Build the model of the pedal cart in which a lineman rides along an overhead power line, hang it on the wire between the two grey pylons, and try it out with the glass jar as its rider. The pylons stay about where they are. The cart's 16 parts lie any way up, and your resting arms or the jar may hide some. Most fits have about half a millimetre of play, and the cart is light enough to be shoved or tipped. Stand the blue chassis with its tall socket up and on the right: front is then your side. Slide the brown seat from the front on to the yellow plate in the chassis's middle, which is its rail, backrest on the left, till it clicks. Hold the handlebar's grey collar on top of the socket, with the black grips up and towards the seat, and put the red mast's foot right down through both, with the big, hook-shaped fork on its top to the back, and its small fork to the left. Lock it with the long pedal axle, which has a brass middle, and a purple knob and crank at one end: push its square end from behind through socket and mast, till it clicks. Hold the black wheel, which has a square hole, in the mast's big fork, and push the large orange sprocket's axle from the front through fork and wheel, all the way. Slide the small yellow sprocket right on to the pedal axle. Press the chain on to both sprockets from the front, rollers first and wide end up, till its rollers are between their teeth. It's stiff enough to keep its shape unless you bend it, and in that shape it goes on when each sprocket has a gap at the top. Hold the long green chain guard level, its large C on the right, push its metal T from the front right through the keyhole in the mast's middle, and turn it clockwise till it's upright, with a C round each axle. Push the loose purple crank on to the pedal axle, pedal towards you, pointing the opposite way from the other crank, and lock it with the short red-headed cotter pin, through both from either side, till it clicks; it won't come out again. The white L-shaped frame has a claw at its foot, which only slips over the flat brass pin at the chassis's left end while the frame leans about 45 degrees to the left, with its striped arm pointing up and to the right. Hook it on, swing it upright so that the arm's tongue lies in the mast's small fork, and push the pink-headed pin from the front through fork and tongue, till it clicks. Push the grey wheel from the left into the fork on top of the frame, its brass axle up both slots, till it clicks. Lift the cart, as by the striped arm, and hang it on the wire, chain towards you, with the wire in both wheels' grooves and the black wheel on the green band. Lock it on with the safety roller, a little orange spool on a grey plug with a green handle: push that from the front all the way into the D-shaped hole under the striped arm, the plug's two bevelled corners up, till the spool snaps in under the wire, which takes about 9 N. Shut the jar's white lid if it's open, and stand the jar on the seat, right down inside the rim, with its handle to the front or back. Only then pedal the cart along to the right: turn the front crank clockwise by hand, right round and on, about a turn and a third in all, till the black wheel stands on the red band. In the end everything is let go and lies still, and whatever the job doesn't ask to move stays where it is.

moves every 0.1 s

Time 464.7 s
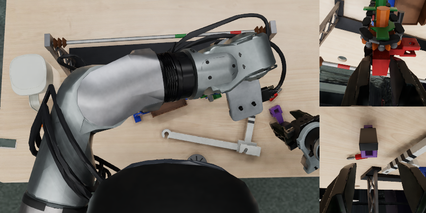C579 R566696282472583547411496455047e582616240 L523652300491596525406499467020e485596273

R509501501500500496500
R508498504
R507497504
R507497503
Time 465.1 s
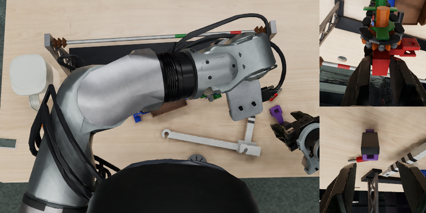C579 R566697282473584547411497455047e582616240 L523652300491596525406499467020e485596273

R508497504
R508497504
R508497504
R507497504
R507497504
R506498503
R504498503
